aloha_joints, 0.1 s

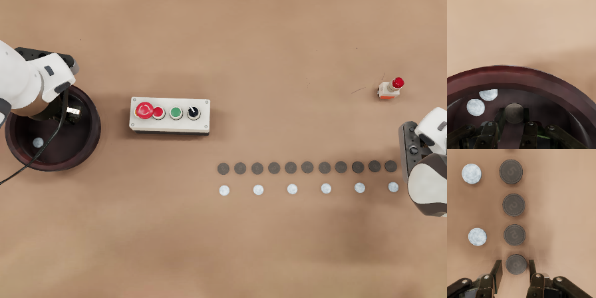R joints -4 9 -3 -155 1 163 -98, 401 -570 18, 0 0 -100, 100 3 0, 38. L joints -10 27 -21 -123 18 146 -34, 493 240 32, 0 -1 -100, -14 -99 1, 26. Camera 267 -113 892, 18 -2 -98, 2 -100 2
[-0.168, 0.477, -0.372, -2.142, 0.306, 2.550, -0.597, 0.30, -0.062, 0.160, -0.051, -2.702, 0.019, 2.846, -1.708, 0.43]

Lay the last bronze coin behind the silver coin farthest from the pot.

[-0.171, 0.479, -0.372, -2.142, 0.307, 2.552, -0.600, 0.00, -0.062, 0.160, -0.051, -2.702, 0.019, 2.846, -1.708, 0.43]
